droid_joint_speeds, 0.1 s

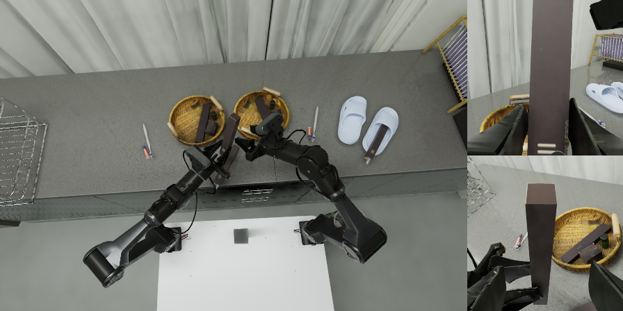R joints 33 68 -84 24 47 -1, 260 -35 339, 55 74 -39, 66 -67 -33, 60. L joints -46 60 -41 -5 -14 -1, 261 30 257, 72 -70 -2, -70 -72 1, 27. Camera -43 -8 1017, 33 2 -94, -5 -100 -3

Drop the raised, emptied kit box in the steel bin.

[0.21, 0.15, -0.03, -0.20, -0.19, 0.17, 0.64, 0.00, 0.00, 0.00, 0.00, 0.00, 0.00, 0.75]
